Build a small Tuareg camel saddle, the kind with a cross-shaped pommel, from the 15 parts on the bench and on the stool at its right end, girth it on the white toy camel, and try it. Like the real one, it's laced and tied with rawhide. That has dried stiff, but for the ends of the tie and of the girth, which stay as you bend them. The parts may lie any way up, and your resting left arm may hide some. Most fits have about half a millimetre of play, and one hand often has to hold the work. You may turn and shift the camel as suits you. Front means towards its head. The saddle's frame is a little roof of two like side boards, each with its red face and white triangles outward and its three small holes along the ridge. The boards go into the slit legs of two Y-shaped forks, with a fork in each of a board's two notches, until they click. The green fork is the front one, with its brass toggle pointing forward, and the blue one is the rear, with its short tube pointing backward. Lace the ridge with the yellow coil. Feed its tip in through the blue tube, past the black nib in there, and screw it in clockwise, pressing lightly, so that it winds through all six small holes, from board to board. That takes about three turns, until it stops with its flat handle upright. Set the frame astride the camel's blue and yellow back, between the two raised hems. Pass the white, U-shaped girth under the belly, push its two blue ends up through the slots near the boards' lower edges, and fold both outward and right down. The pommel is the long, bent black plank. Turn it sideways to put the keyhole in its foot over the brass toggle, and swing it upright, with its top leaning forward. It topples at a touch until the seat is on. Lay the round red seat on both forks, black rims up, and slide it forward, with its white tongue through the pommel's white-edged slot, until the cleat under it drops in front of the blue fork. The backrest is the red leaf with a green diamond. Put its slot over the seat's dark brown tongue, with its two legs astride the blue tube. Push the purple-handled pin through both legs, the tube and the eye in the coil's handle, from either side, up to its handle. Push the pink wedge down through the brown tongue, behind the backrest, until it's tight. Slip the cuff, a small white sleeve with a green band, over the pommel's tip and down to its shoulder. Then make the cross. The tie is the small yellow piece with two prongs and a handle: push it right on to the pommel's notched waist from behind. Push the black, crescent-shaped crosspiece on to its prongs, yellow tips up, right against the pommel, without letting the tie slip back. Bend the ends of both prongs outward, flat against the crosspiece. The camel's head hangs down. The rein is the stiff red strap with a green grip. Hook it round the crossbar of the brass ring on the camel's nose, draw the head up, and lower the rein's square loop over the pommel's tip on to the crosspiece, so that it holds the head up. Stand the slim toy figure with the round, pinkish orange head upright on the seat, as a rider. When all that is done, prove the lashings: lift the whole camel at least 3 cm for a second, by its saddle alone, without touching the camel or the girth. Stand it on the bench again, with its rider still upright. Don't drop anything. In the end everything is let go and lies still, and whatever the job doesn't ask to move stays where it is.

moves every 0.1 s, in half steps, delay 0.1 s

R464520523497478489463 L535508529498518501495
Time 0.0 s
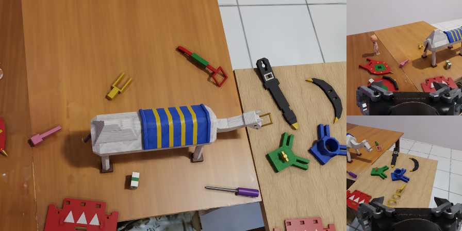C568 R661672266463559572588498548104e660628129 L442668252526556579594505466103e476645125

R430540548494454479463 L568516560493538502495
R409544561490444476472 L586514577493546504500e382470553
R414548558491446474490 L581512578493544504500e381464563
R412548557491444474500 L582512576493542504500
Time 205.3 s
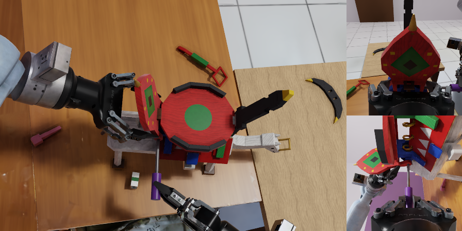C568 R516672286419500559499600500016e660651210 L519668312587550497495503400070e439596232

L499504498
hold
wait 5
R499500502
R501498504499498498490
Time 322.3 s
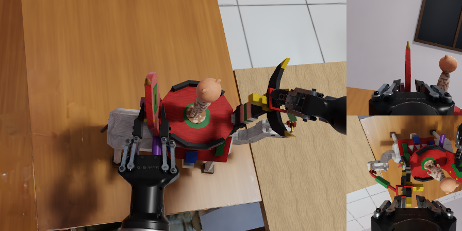C568 R562635312475583550405470502032e663548247 L514650312504499600599483496031e433627198

L499496502
hold
R505476489 L500496473
R513452477 L498494443
R510440472 L500502429
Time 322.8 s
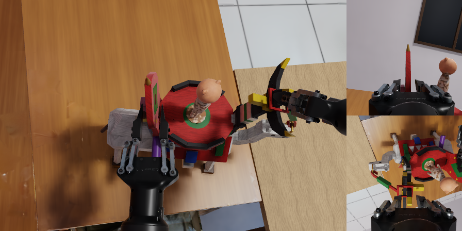C568 R564632310475583550405470503032e664547245 L514648308503498600599484496031e432626196

R507448475 L502504438
R506460479e517502484 L502504451
R503476488e512506493 L502506471
R501482490 L500504477e500506479
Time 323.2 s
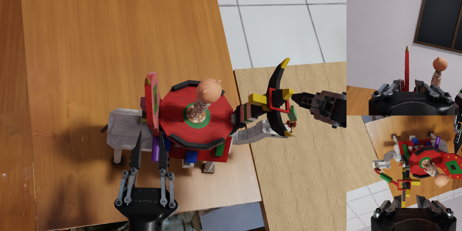C568 R566623306475582551405470502032e668545240 L514649298504498600599484496031e430624191

R503482488 L499502477e499504477
R503476490 L499502475
R502482492 L497502480
R502486492 L499502483
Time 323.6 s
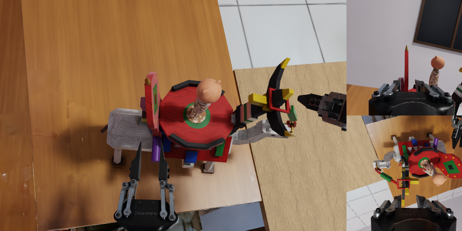C568 R566621305475583551405470502032e669545239 L514648294504498600599484496031e430624188

R502486492 L500504485
R500486494 L500502485
R499488496 L500502485
R502488494 L500504485
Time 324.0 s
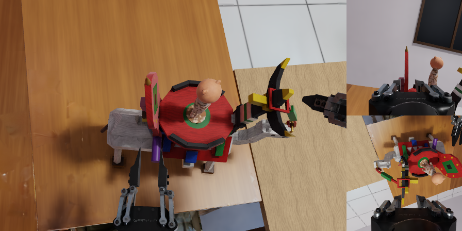C568 R567619304475583551405470502032e670544238 L514648292504498600599484496031e430624187

R502490494 L499504489e503506484
R499494498 L500504494e502508486
hold
hold
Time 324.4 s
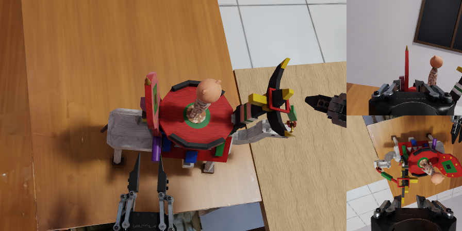C568 R567618303475583551405470502032e670544237 L513649291504499600599484496031e430624185

hold
hold
hold
hold
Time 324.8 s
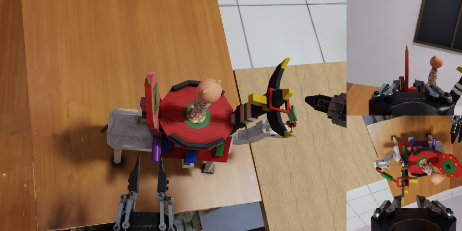C568 R567617303475582551405470502032e670544237 L514649290504499600599483496031e430624185

hold
hold
hold
hold
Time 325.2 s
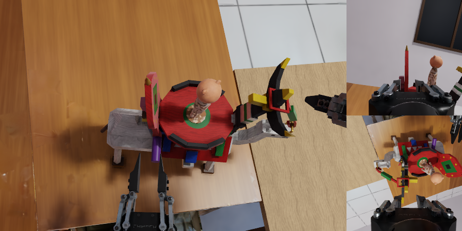C568 R567617303475582551405470502032e670544237 L514649290504499600599483496031e430624185

hold
hold
hold
hold
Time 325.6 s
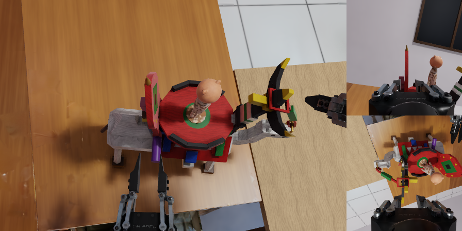C568 R567617303475583551405470502032e670544237 L514649290504499600599483496031e430624185

done
